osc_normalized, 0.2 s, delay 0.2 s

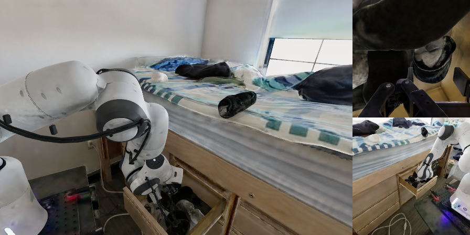R 574 72 -524, 42 32 -85, -11 95 31, 59. Camera 201 -520 176, 50 77 -40, 85 -52 6

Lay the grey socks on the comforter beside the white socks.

[-0.118, -0.064, 0.093, -0.071, 0.140, -0.298, -0.60]
